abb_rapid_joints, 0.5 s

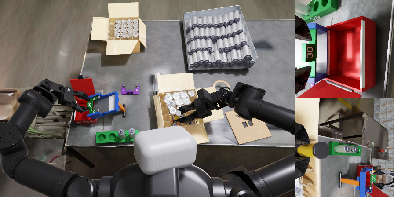R joints 54 -115 -39 -118 -63 1 45, 354 -95 191, -11 77 -63, 99 14 0, 22. L joints 90 109 72 -73 -137 8 70, 464 369 107, 4 -60 -80, 100 6 0, 49. Camera -38 29 1153, 46 2 -89, 1 -100 -1
T_ROB_R: MoveAbsJ [54.0,-115.0,-39.3,-118.3,-62.5,0.8,45.2], vmax, fine, tool0;
T_ROB_R: g_MoveTo 21.9;
T_ROB_L: MoveAbsJ [89.5,108.7,71.9,-72.6,-137.3,8.3,69.8], vmax, fine, tool0;
T_ROB_L: g_MoveTo 49.4;

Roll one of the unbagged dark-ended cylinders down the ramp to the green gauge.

T_ROB_R: MoveAbsJ [55.6,-115.7,-39.1,-117.5,-61.9,-0.5,44.4], vmax, fine, tool0;
T_ROB_R: g_MoveTo 0.0;
T_ROB_L: MoveAbsJ [77.9,100.1,73.9,-97.0,-138.3,-30.7,60.7], vmax, fine, tool0;
T_ROB_L: g_MoveTo 55.7;
